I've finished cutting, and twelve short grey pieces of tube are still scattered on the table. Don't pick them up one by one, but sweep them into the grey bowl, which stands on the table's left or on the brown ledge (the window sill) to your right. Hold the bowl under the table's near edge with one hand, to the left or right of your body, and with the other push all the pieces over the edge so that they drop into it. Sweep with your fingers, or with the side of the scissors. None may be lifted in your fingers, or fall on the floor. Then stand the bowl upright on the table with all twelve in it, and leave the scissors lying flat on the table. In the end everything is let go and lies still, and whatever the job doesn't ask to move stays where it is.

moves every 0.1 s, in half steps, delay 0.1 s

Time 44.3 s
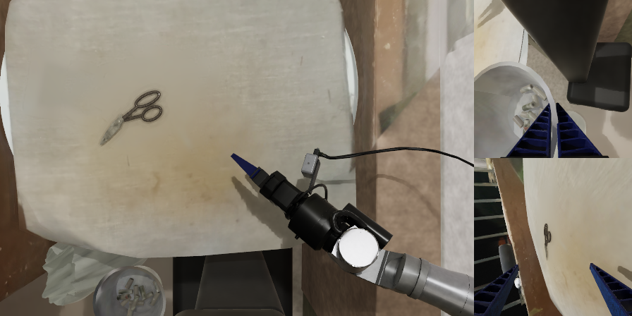C592 R507688247434544561532590470103e611625184 L457694161554578533520526406009e404576122

L527490632502480498492
L527494630502480498492
L528492628502480498492
L522508599502486498492e485578532
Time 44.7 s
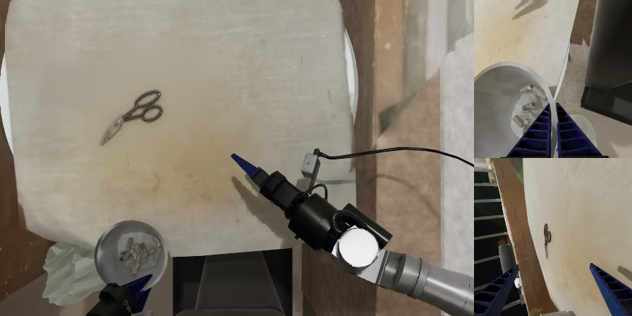C592 R507688247434544561532590470103e611625184 L460694186547578542536527410009e394587131

L517524570504492499492e502574514
L506534535502494498492
L502532512
L502520502
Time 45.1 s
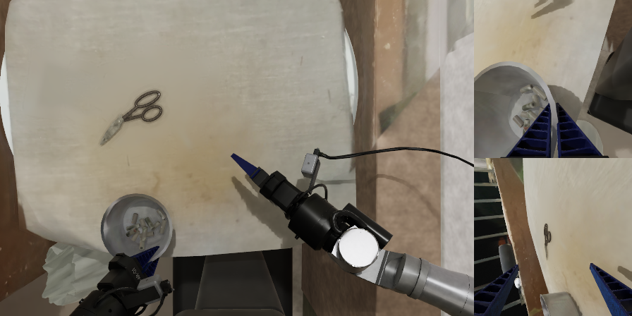C592 R507688247434544561532590470103e611625184 L463698198545577546541527413009e393599136

L502506502
hold
hold
hold
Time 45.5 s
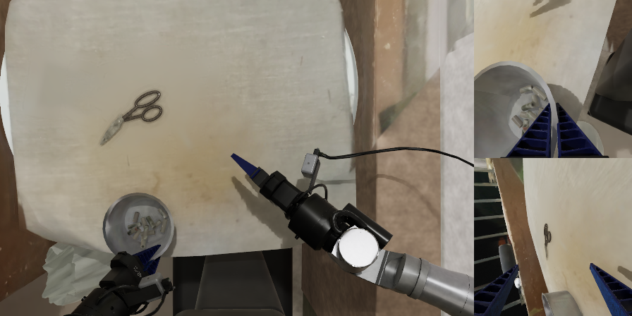C592 R507688247434544561532590470103e611625184 L463700198545577546541528413009e393601136

hold
L498502500500500500528
L498502500500500500528
L498502500500500502521
hold
L504498503
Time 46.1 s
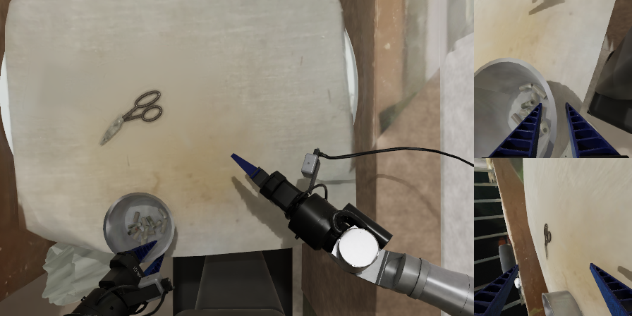C592 R507688247434544561532590470103e611625184 L463700198545577545541527413035e393601136

hold
hold
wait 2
L499478496505500495500
L495458491510500489500
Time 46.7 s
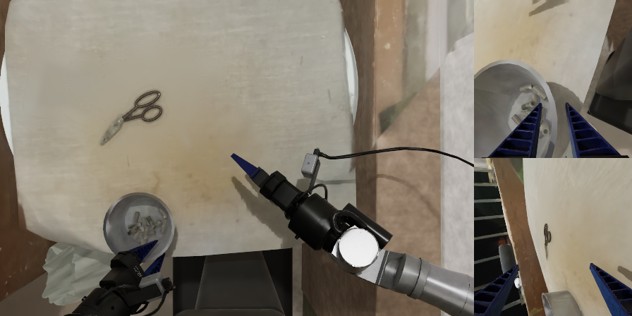C592 R507688247434544561532590470103e611625184 L463699198546576546541528413035e394600135

L487442480512500486500
L480434474514500486500
L478444472512498488500
L476458474510498489500
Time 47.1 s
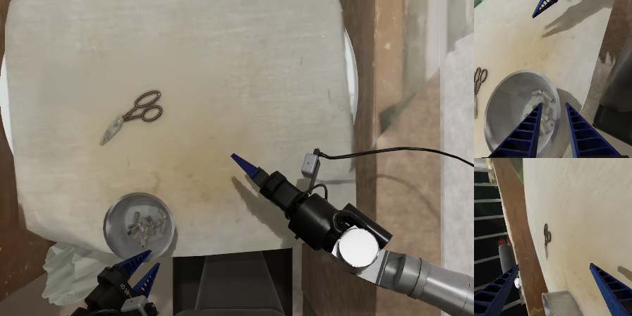C592 R507688247434544561532590470103e611625184 L462687195554565553544532416035e398588127

L483482483505498495500
L489498492
L496502497
L496502497
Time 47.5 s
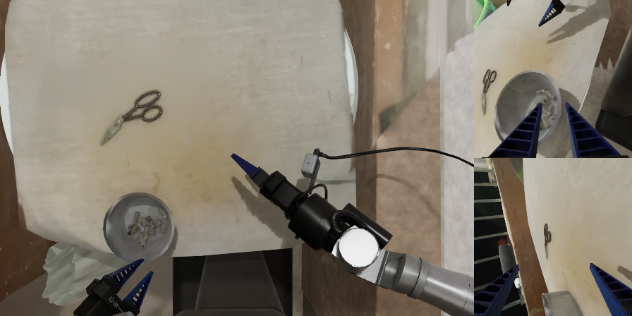C592 R507688247434544561532590470103e611625184 L460683193555561556546534418035e403582122

L496502497
hold
hold
hold
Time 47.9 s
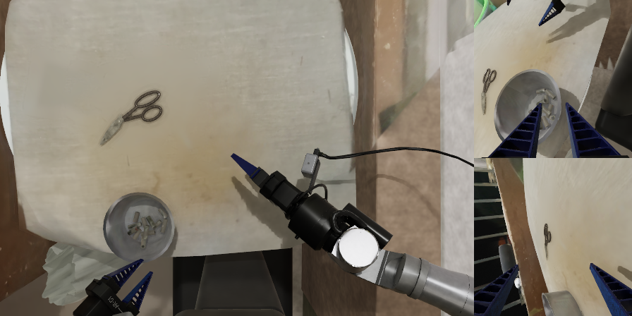C592 R507688247434544561532590470103e611625184 L460683193555562556546533418035e403582122

hold
hold
hold
hold
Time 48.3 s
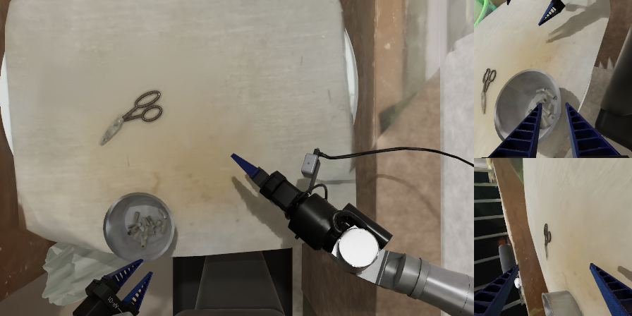C592 R507688247434544561532590470103e611625184 L459683193555562556546533418035e403582122

hold
hold
hold
hold
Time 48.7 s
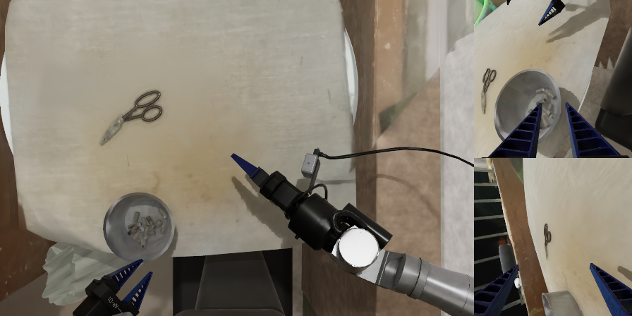C592 R507688247434544561532590470103e611625184 L459683193555562556546533418035e403582122

done
